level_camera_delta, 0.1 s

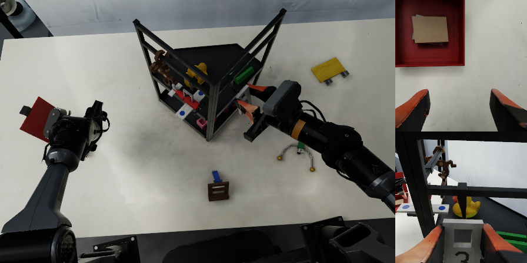R 102 578 275, -72 32 61, 65 0 76, 39. L -304 770 262, -18 92 35, 32 -29 90, 65. Camera 874, -1 95 31, 100 1 0

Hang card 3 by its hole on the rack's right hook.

R500500500500500500494 L465512502483495503501
